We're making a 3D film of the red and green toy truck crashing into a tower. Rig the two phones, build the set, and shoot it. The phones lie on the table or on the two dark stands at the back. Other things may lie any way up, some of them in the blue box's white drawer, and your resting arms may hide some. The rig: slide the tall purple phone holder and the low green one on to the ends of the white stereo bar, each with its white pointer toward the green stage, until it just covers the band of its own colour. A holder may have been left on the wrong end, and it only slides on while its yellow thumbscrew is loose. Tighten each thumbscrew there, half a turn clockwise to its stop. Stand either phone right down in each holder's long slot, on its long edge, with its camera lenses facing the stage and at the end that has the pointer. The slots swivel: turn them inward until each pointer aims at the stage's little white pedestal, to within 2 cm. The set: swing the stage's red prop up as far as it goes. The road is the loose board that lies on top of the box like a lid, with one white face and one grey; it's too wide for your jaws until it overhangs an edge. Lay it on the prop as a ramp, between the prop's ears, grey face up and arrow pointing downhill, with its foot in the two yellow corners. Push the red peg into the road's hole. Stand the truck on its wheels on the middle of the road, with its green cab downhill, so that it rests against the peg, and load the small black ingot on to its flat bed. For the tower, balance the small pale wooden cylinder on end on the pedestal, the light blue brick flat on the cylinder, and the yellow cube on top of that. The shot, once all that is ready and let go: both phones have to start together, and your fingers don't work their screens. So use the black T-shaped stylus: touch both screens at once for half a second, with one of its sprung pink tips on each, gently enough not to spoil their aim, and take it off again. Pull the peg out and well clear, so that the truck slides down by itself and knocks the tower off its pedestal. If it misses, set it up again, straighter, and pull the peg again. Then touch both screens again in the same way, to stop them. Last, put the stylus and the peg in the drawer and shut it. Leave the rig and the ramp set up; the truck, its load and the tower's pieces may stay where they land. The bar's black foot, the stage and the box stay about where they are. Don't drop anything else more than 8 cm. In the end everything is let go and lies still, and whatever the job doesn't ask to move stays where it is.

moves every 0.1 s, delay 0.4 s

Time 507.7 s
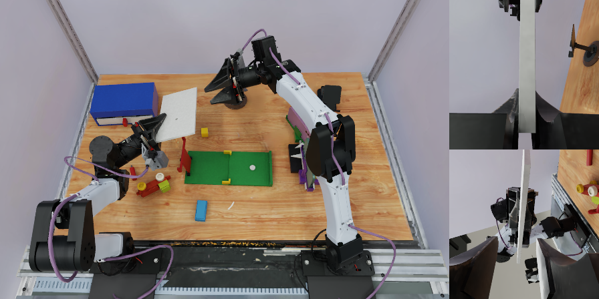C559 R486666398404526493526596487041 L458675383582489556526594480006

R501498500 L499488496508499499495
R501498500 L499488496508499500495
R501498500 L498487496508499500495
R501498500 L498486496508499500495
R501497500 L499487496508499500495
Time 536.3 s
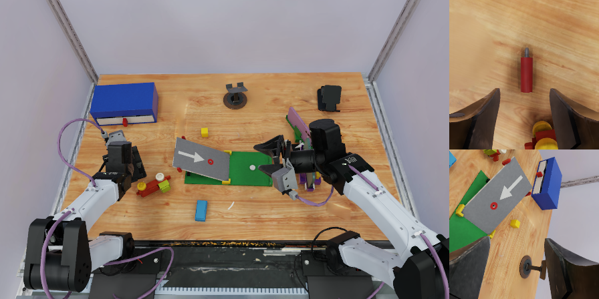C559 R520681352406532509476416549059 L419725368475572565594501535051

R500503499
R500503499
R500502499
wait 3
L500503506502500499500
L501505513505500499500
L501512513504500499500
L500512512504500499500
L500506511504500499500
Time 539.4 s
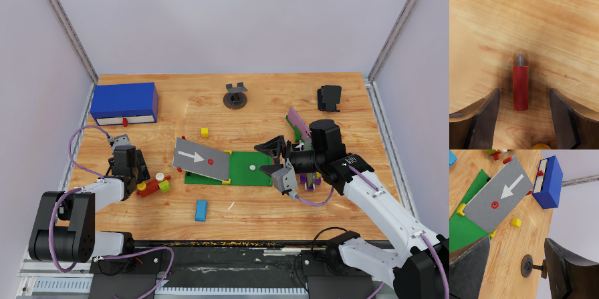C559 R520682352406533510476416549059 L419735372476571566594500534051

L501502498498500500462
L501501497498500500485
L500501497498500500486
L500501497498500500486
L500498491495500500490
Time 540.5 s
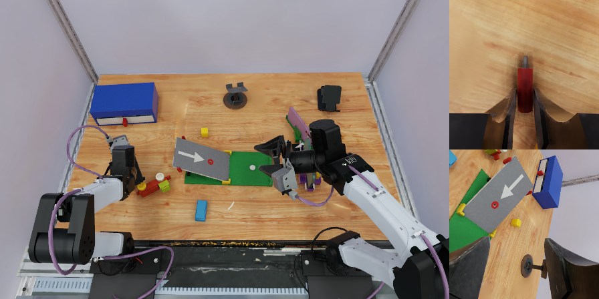C559 R520682352406533510476416549059 L418734368476575561594502535015

L500475519509499500490
L500478518509499500490
L500479518509499500490
L499478519510499500490
L499478520510499500490
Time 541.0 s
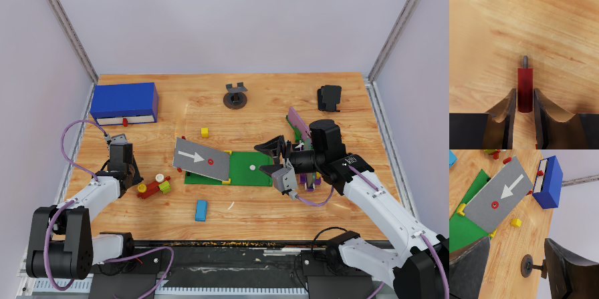C559 R520682352406533510476416549059 L418731366476578558594503534015

L499479519510499500490
L500484514508499500490
L499491509505500500490
L499496505
L499499503
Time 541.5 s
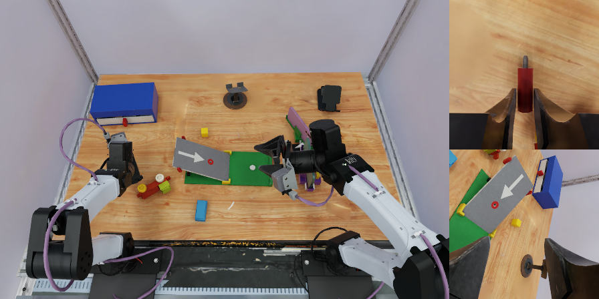C559 R520682352406533510476416549059 L419727369477575562594501534015

hold
hold
hold
L499502499
L500502499
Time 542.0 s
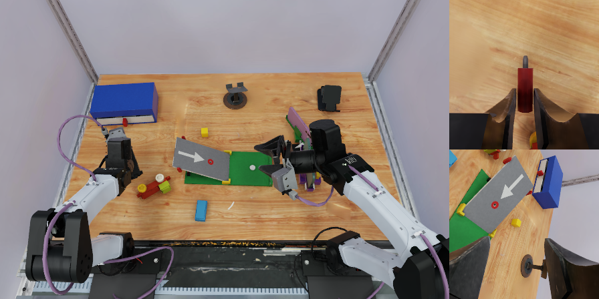C559 R520682352406533510476416549059 L419725371477573565594500534015

L500502499
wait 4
L502495486493496499490
L504489472485492497490
L509472471484487495490
L515461472485485493490
L523455478487483490490
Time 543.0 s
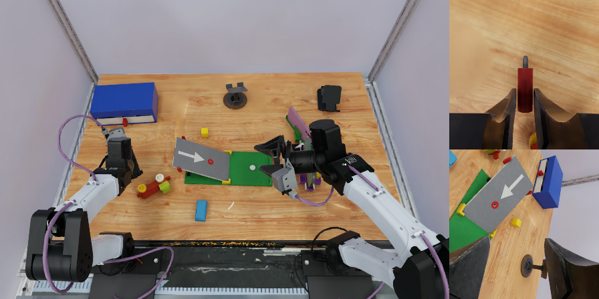C559 R520682352406533510476416549059 L419725371477573564594500534015

L527455481487481489490
L532464484486479487490
L536474485484478487490
L537486483483477486490
L538492482482476486490
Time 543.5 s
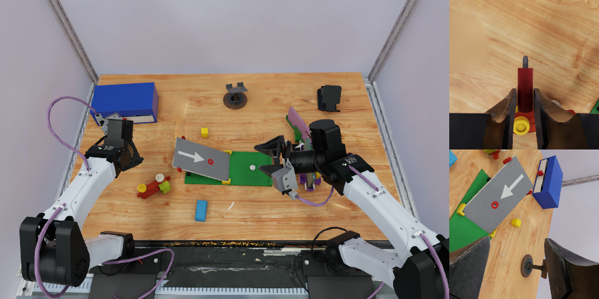C559 R520682352406533510476416549059 L427703372478580555587492548015

L524499480485481491490
L526501481485481490490
L530501481485481488490
L540498485484480485490
L545498487484480484490
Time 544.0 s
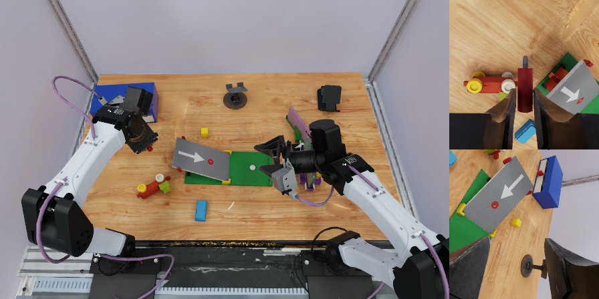C559 R520682352406533510476416549059 L442694374481589541573485567015

L545499485482479484490
L544498484482478484490
L545498485482478483490
L545498486482478483490
L546499489483479483490
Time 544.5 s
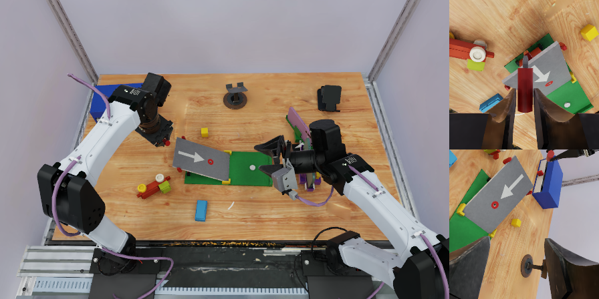C559 R520682352406533510476416549059 L455691376490595529557481580015

L546500492485480482490
L536502490487485486490
L535508492488486486490
L538512496489486486490
L534513497491488488490
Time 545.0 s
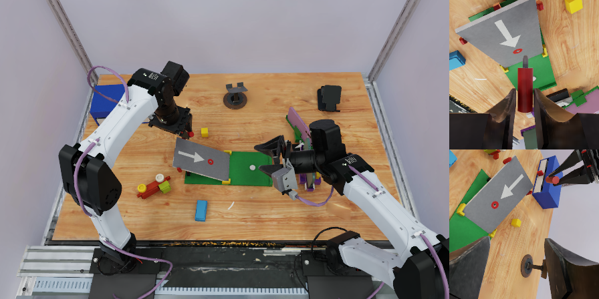C559 R520682352406533510476416549059 L474689380507598518530481593015

L534523496491490488490
L531531494490491489490
L525534491489492492490
L520543487487493494490
L516544484488495496490
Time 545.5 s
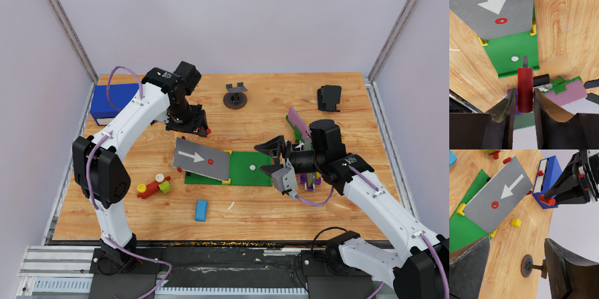C559 R520682352406533510476416549059 L485692382520597515514482597015

L512543481488496497490
L508539481489497498490
L506534482490498499490
L503530481490498500490
L501527480490499500490
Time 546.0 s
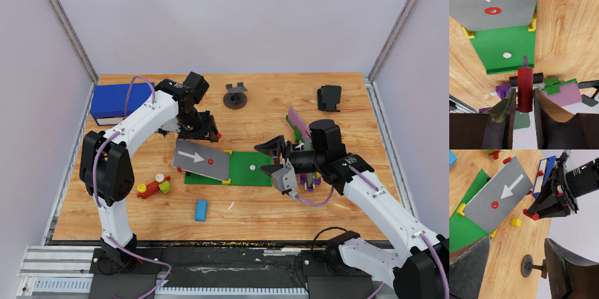C559 R520682352406533510476416549059 L490705382525596510506489599015

L501522480490499501490
L499520480490500501490
L497520480490500501490
L496521479490500502490
L494521478490500502490
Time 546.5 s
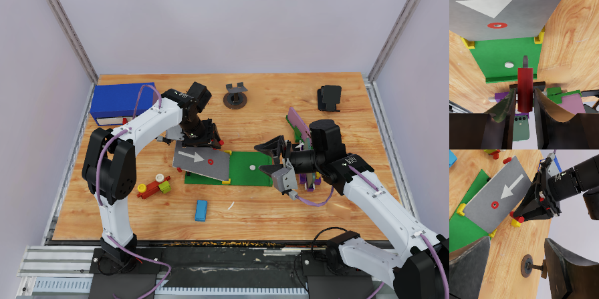C559 R520682352406533510476416549059 L491711382526596508504491599016

L493520479490499502490
L492520479490499502490
L493517480490499502490
L494515481491499502490
L494513482491499502490
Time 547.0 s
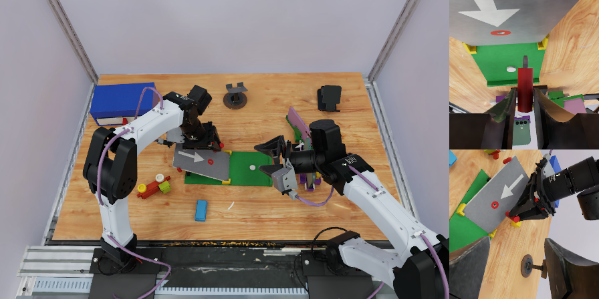C559 R520682352406533510476416549059 L491714381526596507504492600016

L494513482491499502490
L494513481491499502490
L494513481491499502490
L495511484492499501490
L496506488494499501490
L498503492496500501490
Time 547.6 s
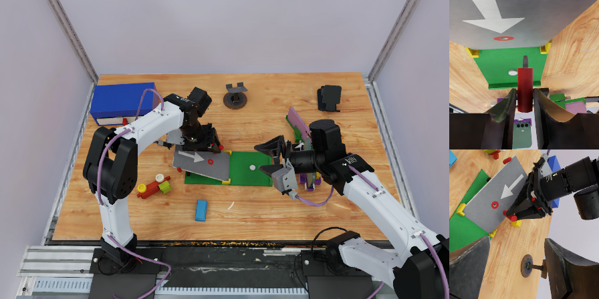C559 R520682352406533510476416549059 L490715380525597505504493600016

L498502495
L499501497
hold
hold
hold
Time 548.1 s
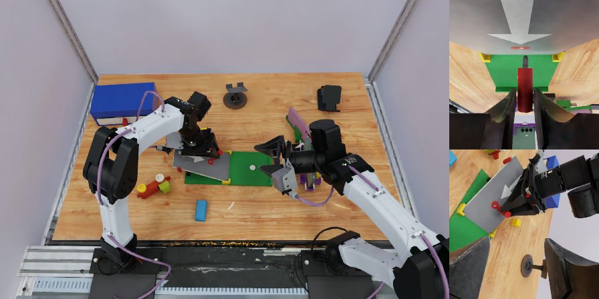C559 R520682352406533510476416549059 L489718377524597499504500600016

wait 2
L501500501500501498490
L502500501500501496490
L500502501500501496490
L498504501500501496490
L499503502501501497490
L499501503502501497490
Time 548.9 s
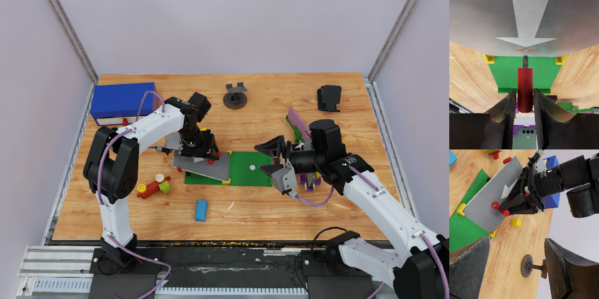C559 R520682352406533510476416549059 L489718376525597498504501600016

L500500504502502497490
L500500503502502498490
L498499503
L498499503
L498499502
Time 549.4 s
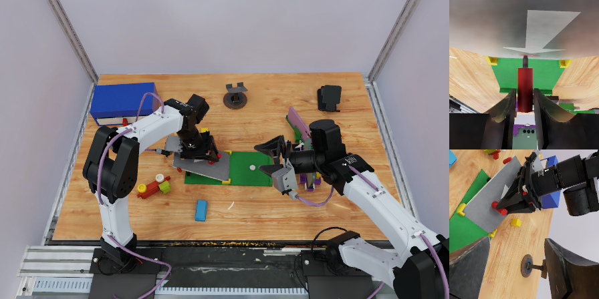C559 R520682352406533510476416549059 L489720375527596496503503600016

L498499502501501499490
L498499502
L499499502
L500500502
L501501501502501500490
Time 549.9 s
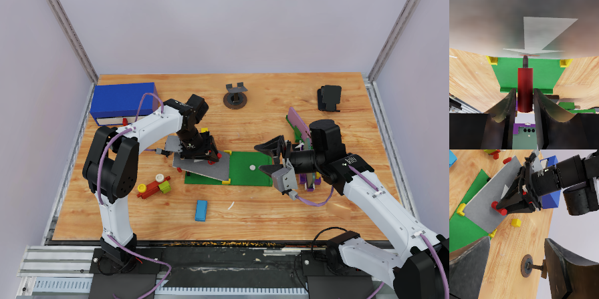C559 R520682352406533510476416549059 L489720375528596496504503600016

L501501501
L501502501
L499502501
L498501502
L497501502
L497501502
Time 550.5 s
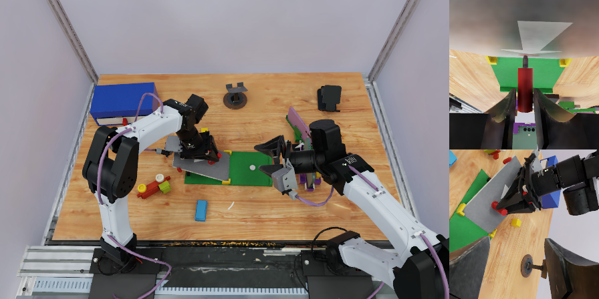C559 R520682352406533510476416549059 L489720375528596496504503600016

L497501501
L497501501
L498501501
L497501501
L497501501
L498501501
L498500500
L498500500
L498500500
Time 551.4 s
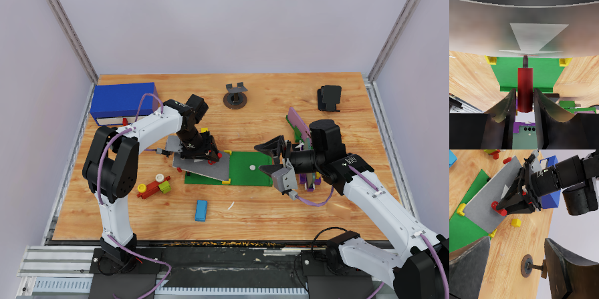C559 R520682352406533510476416549059 L489720376529596496505502600016

L498500500
L498500500
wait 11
L498500500
L497499500
L497497500500499502490
L497496501
L498495501
L499495502
L500494502
L500493503501499501490
L501494503
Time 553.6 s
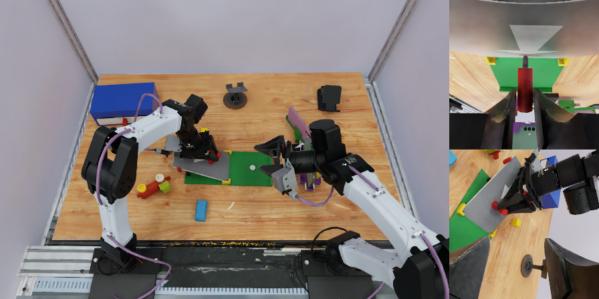C559 R520682352406533510476416549059 L489720376528596497505502600016

L502494502
L506492501
L507492501
L507491501
L507492501
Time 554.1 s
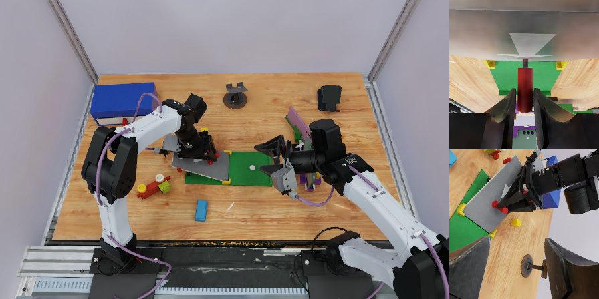C559 R520682352406533510476416549059 L487720376525597498504501600016

L507492501
L507492502
L506493502
L505495503
L504497502
L504498502
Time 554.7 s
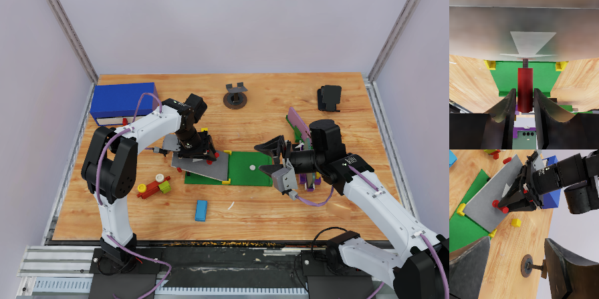C559 R520682352406533510476416549059 L487719376525597498504501600016

L503498501
L503498502
L502499502
L502499502
L502499502
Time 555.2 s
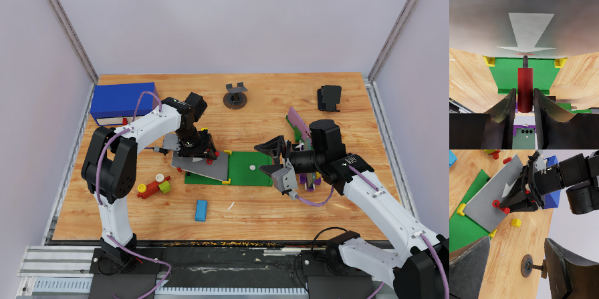C559 R520682352406533510476416549059 L487718376525597498503502600016

hold
hold
hold
hold
hold
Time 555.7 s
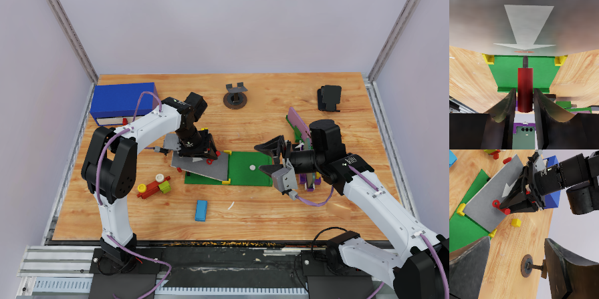C559 R520682352406533510476416549059 L488718377527596498503501600016

hold
L499501500500501501490
L498501499
L497502499
L496503499
L496503498499502501490
L496504497
L497504497
L496504497
L497504497
L498504496
L500505496
L500505496
L500505497500502501490
L499506498
L498505499
L496506499
L496505498
L496505498
L497505497
L497506497
L497506497
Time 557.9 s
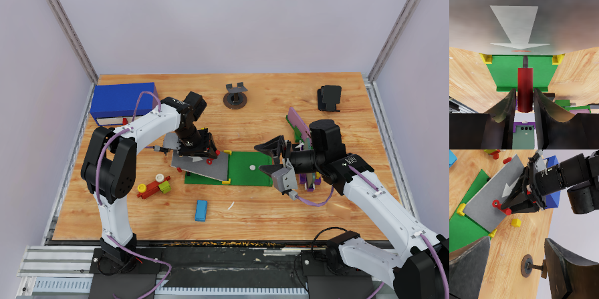C559 R520682352406533510476416549059 L488718377527596499504500600016

L497506496
L497506496
L497506496
L498505496
L497505496
L498504497
L498502499
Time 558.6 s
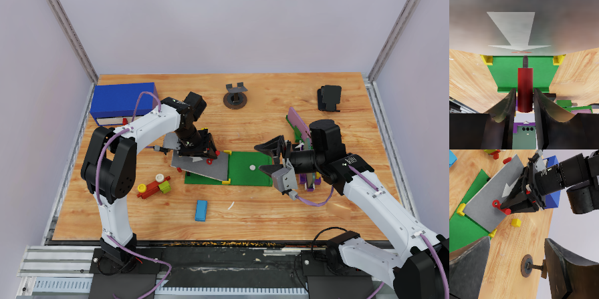C559 R520682352406533510476416549059 L488718377527596499505500600016

hold
hold
L499502500
L498504501
L498506501
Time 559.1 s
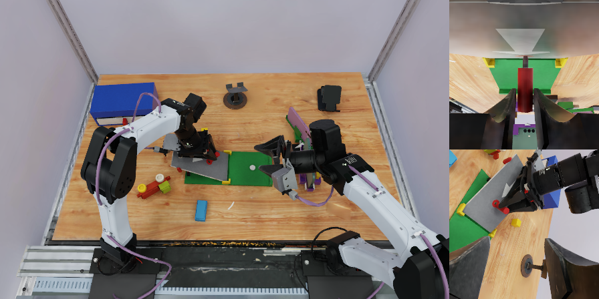C559 R520682352406533510476416549059 L487719376526596498505500600016

L497507502500499500490
L500506502
L501506502500499499490
L504504502
L505505501
L505504500
L504504500
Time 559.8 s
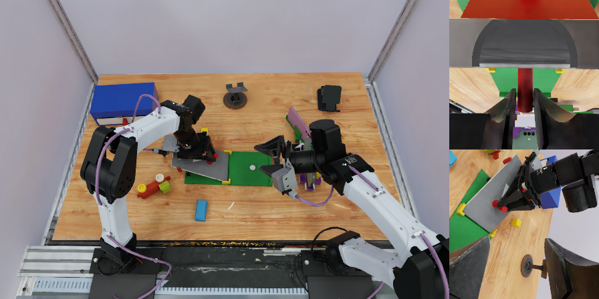C559 R520682352406533510476416549059 L486721376526596498505501600016

L503504501
L503503501
L503503500
L503503501
L502503500498499499490
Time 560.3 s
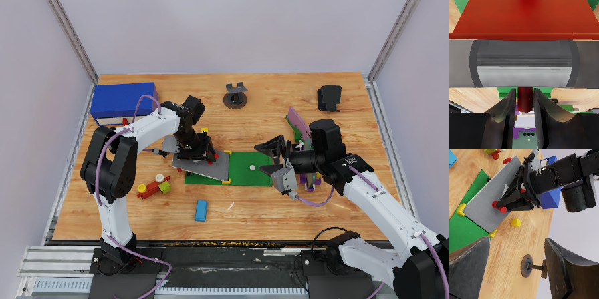C559 R520682352406533510476416549059 L487722376527596499505500600016

L501503500
L500503500
L499503500
L499503500
L499503500
L500503499
L500503499
L500503499498500500525
L500502499499500500525
L501501500499500500523
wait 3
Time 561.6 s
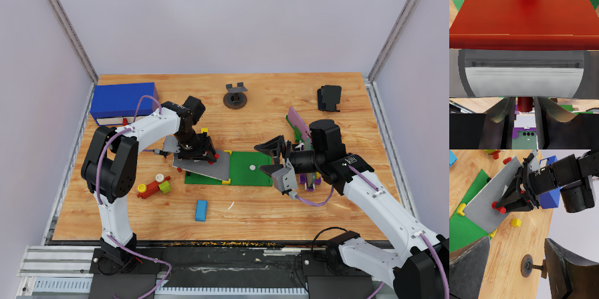C559 R520682352406533510476416549059 L487722376528596498505501600038

L500498501
L497494498499501501500
L494491495498501502500
L491485494497501502500
L490480494498501502500
L490473497
L491468499502502499500
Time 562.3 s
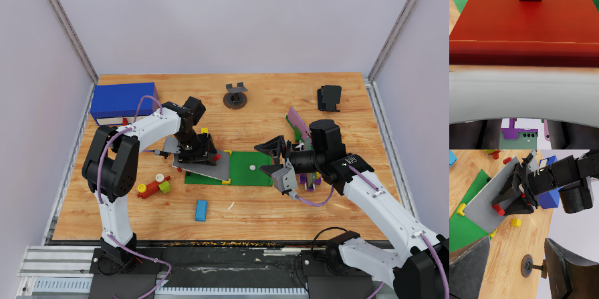C559 R520682352406533510476416549059 L487723376527596496504503600039

L493466502504502498500
L494467503505502498500
L497473502504502498500
L498480500504502499500
L498485498503502499500
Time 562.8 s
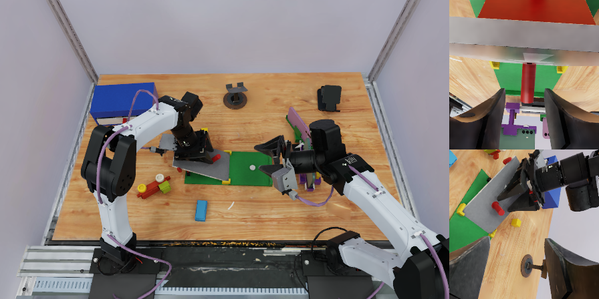C559 R520682352406533510476416549059 L484717376526596494503505600039

L498487497503502499500
L499486498503502499500
L499486498503502499500
L499488498503502499500
L499492499
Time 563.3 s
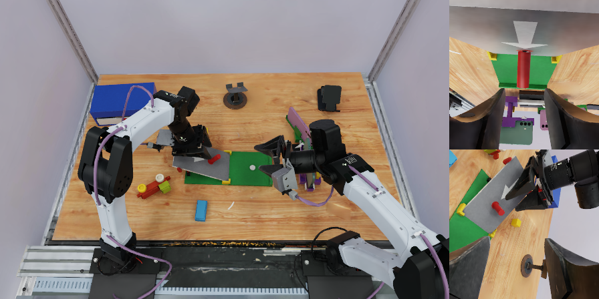C559 R520682352406533510476416549059 L483714377526596495503504600039

L500497501
hold
L500502501
L500502501
L500502501
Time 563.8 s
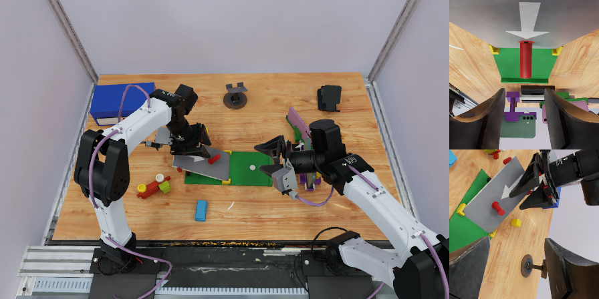C559 R520682352406533510476416549059 L483710376528596498505501600039

L500502501
L500502501
L500502501
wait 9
L494490494501508502500
L488478487502517504500
L484468486506523504540
L481464486508526505540
L479468486510527505531
L479468487513528505505
L479474487514528505500
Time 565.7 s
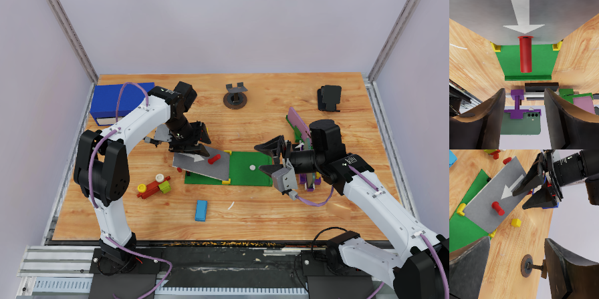C559 R520682352406533510476416549059 L482706377528596498515498599051

L479478488515529505500
L479484489514529505500
L479488490514529505500
L478492490514528505500
L478495489514528505500
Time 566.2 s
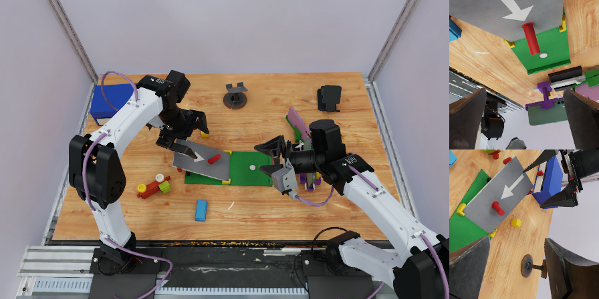C559 R520682352406533510476416549059 L477696374525597503547486587082

L478499487514528506500
L479502488514529506500
L480503490514529506500
L480503492514529505500
L479503493514528505500
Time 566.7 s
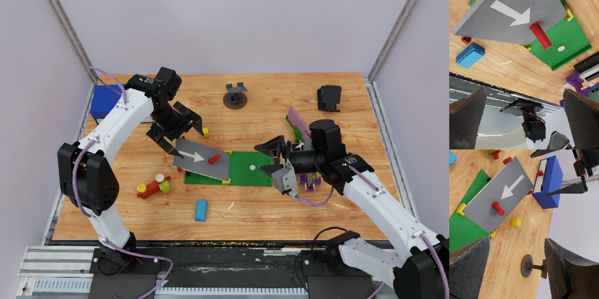C559 R520682352406533510476416549059 L470694371524597508572477565082

L480503492515528505500
L481502492515529505500
L481502492515529505500
L481502493515529504500
L481504493515529504500
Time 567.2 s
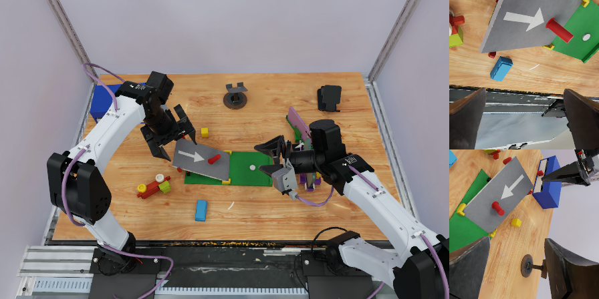C559 R520682352406533510476416549059 L465695368524596513588473539082

L482504492514529504500
L485503493514530504500
L486503493514530503500
L487504492514530502500
L487504492514530502500
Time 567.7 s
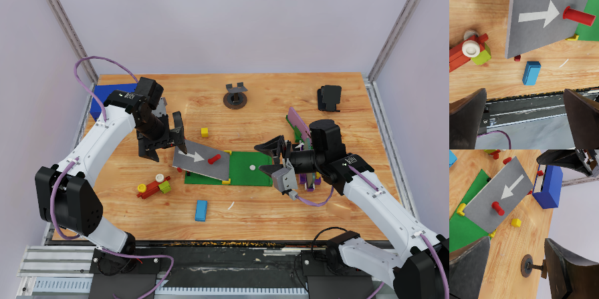C559 R520682352406533510476416549059 L457695365524595519597475505082

L488504493514530502500
L489505494515531502500
L489507495515531501500
L489509496516531501500
L490511498516531501500
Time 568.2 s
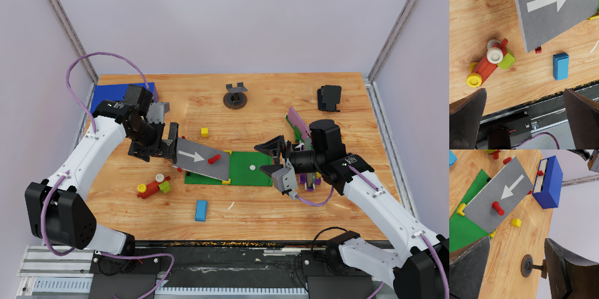C559 R520682352406533510476416549059 L451696362527593524593481467082

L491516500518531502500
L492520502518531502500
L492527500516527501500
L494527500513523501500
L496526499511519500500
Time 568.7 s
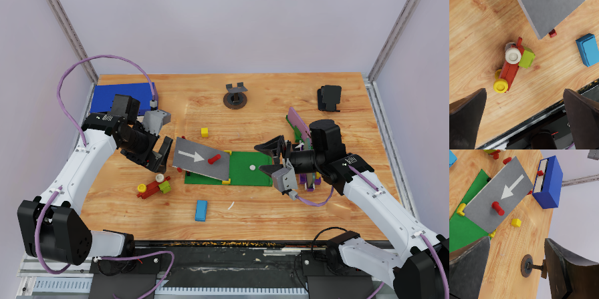C559 R520682352406533510476416549059 L445700360532591527579490440082

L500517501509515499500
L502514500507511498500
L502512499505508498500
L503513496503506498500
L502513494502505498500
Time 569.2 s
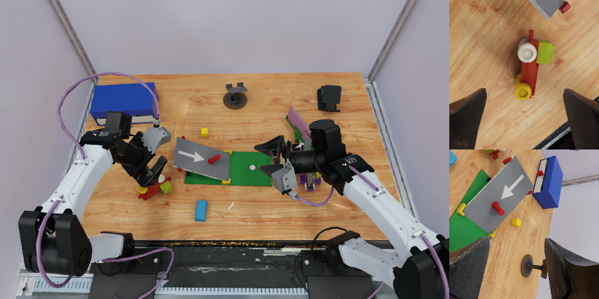C559 R520682352406533510476416549059 L440710358535589528562500422082

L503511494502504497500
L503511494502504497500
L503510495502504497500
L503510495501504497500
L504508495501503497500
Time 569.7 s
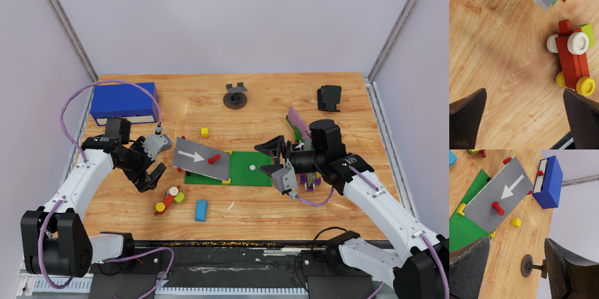C559 R520682352406533510476416549059 L439714357536589527559501419082

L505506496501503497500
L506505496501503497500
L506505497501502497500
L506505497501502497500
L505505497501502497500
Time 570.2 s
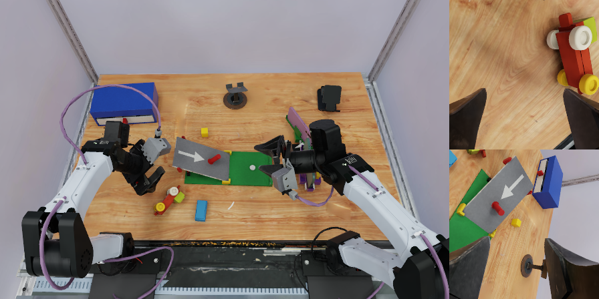C559 R520682352406533510476416549059 L438716356536589526557501418082

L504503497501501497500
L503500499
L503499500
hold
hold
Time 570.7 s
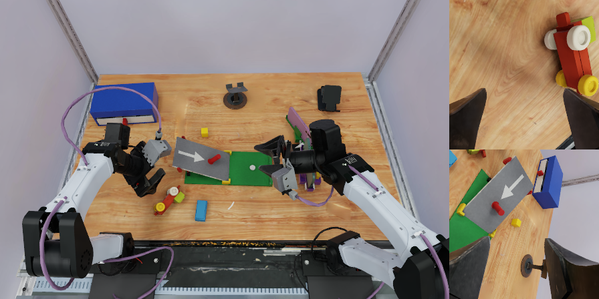C559 R520682352406533510476416549059 L439717355538589526556500417082

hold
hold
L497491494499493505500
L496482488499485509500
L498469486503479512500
